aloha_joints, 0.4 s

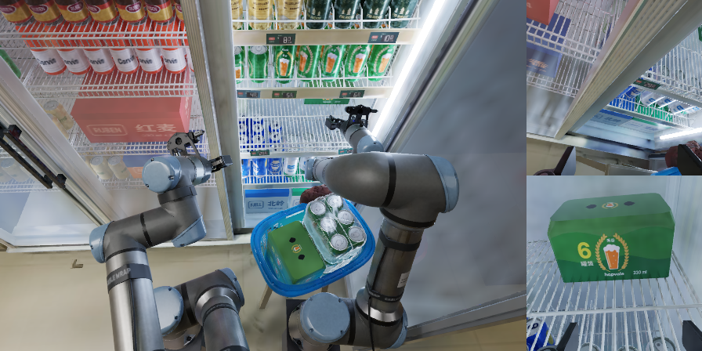R joints -93 -122 -112 26 98 0, 730 -337 79, 88 10 -47, 7 -99 -7, 88. L joints -67 -47 -135 -57 66 -4, 384 109 206, 58 -20 -79, 21 -90 38, 87. Camera -135 -36 984, 54 0 -84, 3 -100 2
[-1.169, -0.823, -2.358, -1.004, 1.149, -0.062, 0.99, -1.615, -2.121, -1.963, 0.448, 1.706, 0.001, 1.00]

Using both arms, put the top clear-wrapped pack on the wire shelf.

[-1.236, -0.812, -2.386, -0.945, 1.159, -0.163, 0.99, -1.635, -1.800, -2.346, 0.467, 1.736, -0.197, 1.00]
